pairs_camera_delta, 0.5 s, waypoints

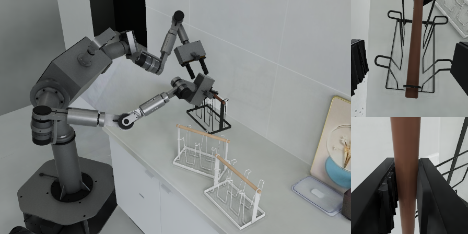R 185 -110 1928, 61 13 78, -49 84 24, 14. L 121 -217 2002, 39 92 -7, -84 32 -44, 72. Camera 1213, 0 -83 -56

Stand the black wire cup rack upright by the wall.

R: position x=+0 y=+0 z=+0 rotation rx=+0.1 ry=-0.1 rz=+0.0 grip=-14 | L: position x=+0 y=+8 z=-3 rotation rx=+0.8 ry=+3.0 rz=+1.0 grip=-1
